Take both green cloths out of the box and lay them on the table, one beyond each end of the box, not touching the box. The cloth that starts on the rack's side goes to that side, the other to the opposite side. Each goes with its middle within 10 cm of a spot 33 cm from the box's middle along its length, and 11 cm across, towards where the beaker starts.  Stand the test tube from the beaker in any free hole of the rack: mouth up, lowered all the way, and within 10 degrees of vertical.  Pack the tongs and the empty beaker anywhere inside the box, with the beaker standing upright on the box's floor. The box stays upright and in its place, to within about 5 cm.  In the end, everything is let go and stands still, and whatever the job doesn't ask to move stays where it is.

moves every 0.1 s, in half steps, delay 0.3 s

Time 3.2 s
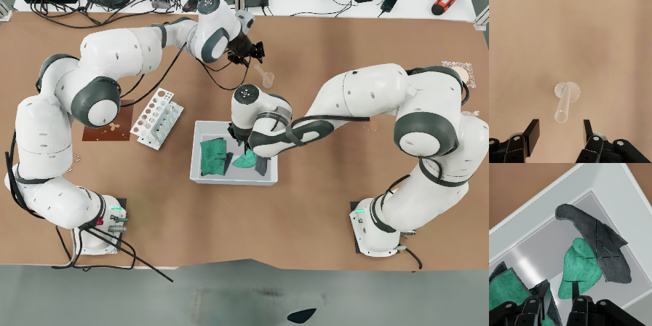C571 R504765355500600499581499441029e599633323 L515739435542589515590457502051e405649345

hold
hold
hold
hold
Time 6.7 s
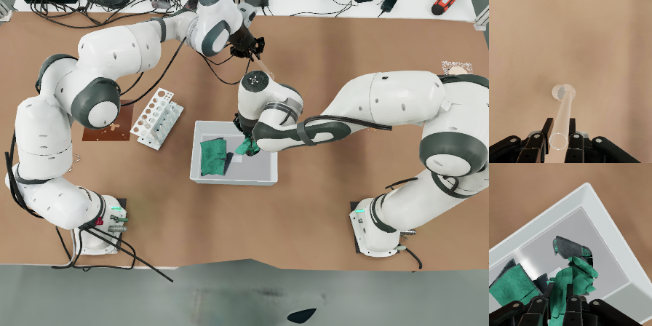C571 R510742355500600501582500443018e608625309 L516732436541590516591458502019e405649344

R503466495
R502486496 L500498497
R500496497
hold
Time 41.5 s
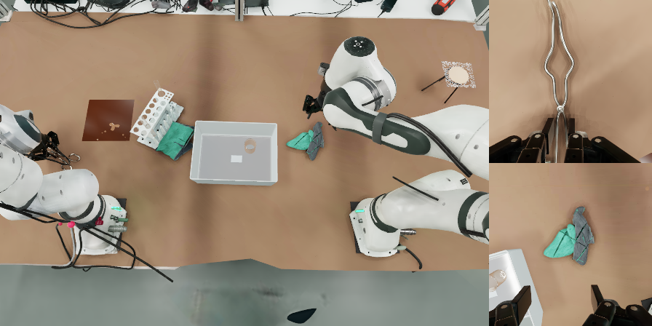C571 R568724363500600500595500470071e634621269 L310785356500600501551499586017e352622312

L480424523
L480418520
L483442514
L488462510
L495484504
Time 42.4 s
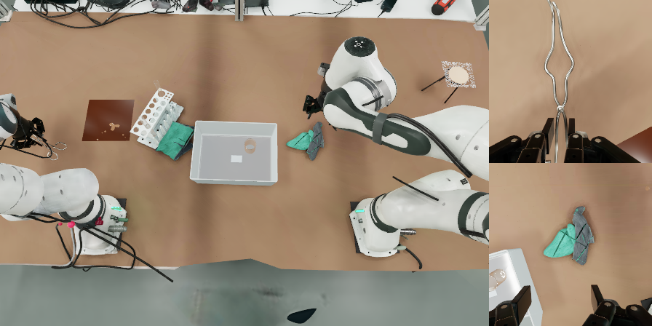C571 R568724363500600500595500470071e634621269 L305768362500600501551499586017e356620296

L497496500
L497496500
hold
hold
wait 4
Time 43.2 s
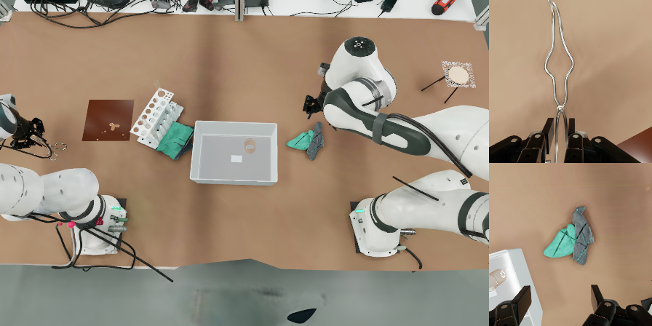C571 R568724363500600500595500470071e634621269 L305768362500600501551499586017e356620296

hold
L521484506500508500490
L542468512500518500490
L572446519500530500490
L584438520500536500490
L596428525500540500490
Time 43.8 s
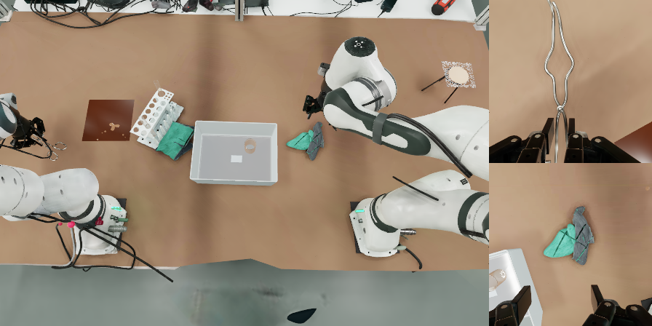C571 R568724363500600500595500470071e634621269 L309765364500600501557499582017e358620290

L597426527500542500490
L602426526499542498490
L603430525499542498490
L606434519499544498490
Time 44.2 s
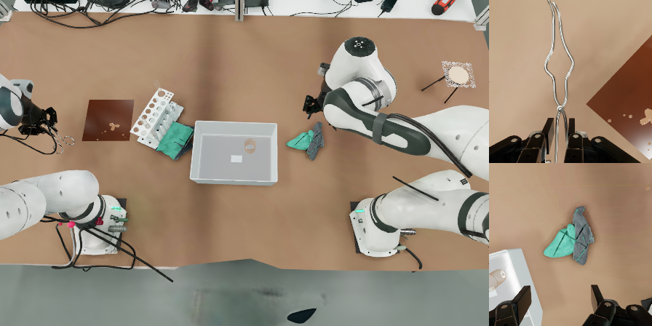C571 R568724363500600500595500470071e634621269 L325752368500600501577500564017e362621275

L612438517499546498490
L618446509500548497490
L619452506499548498490
L622462498499548498490
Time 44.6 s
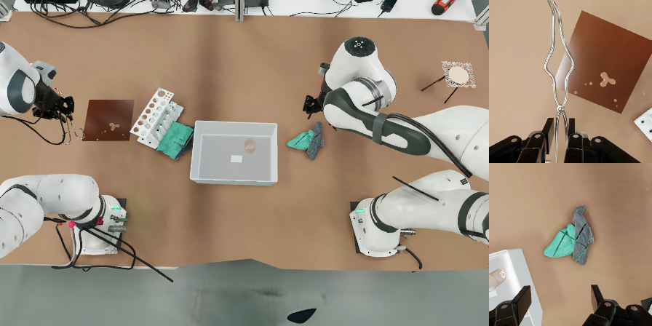C571 R568724363500600500595500470071e634621269 L347737373500600500594500535017e362625263

L622466495499548498490
L627476488500548497490
L626482481499550498490
L627494475499548498490
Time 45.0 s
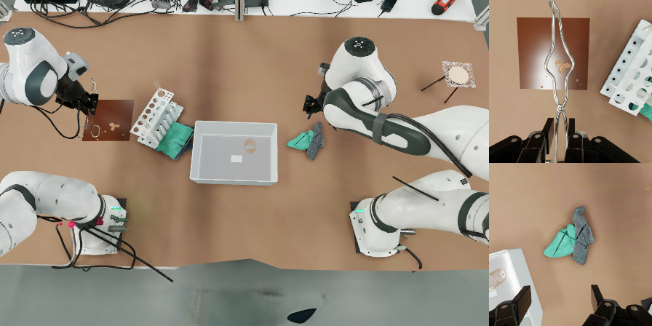C571 R568724363500600500595500470071e634621269 L373727374500600500600500498017e357627259

L625500474499546498490
L626508471499546498490
L626514468499546498490
L625518464499544498490
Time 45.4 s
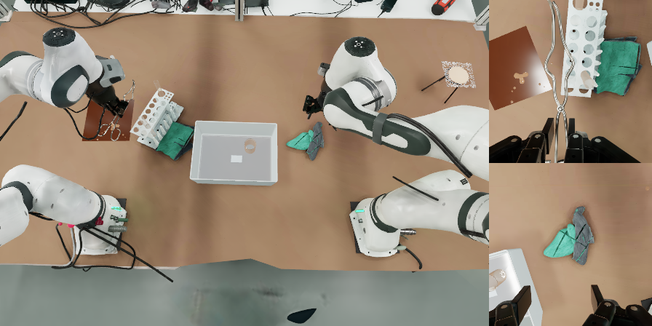C571 R568724363500600500595500470071e634621269 L399724369501600500592499461017e353627263

L623520465499544498490
L622518464500544500490
L625518464499544498490
L626520462499544498490
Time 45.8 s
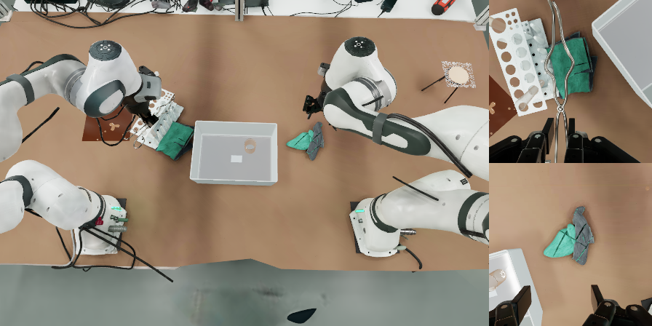C571 R568724363500600500595500470071e634621269 L425727361500600499573499432017e354623272

L622520464499544498490
L623520462499544498490
L623518462499544498490
L620526465500546500490
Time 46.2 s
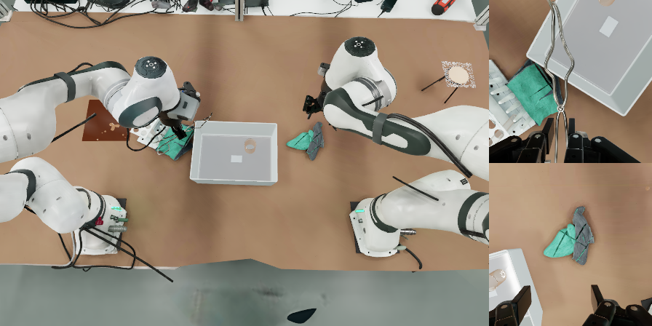C571 R568724363500600500595500470071e634621269 L451731353500600499546499411017e363620284

L617534465500548500490
L597562472499538498490
L580584479497528500490
L546614489500514500490
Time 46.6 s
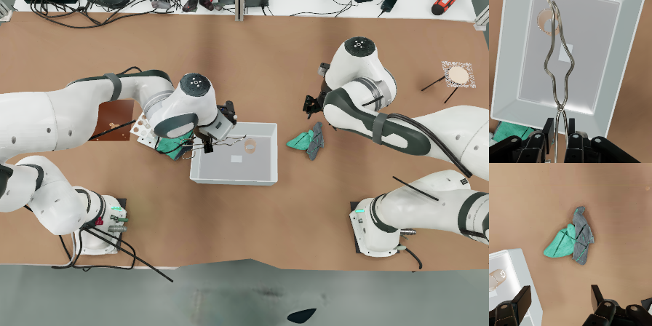C571 R568724363500600500595500470071e634621269 L476735344500600499512499401017e378620295

L528624492
L509626498
L506622498
L506598500
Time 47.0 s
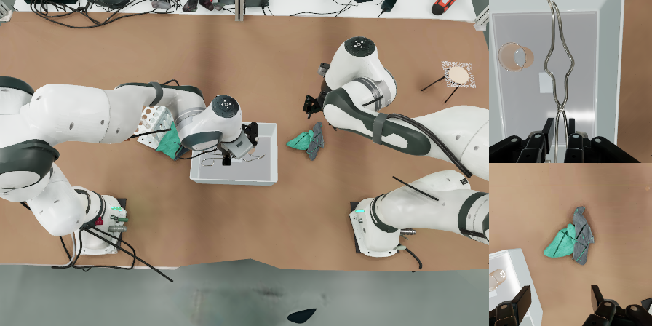C571 R568724363500600500595500470071e634621269 L489754340499600498496498400017e394625307

L506580498
L506546500
L504532499
L504516499499500498523
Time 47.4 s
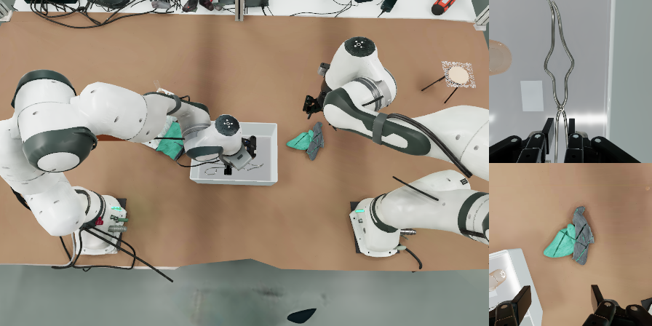C571 R568724363500600500595500470071e634621269 L489778340499600499496498400017e405632317

L503508497499500498523
L503504497500500500523
L502504496500500500514
L502504496
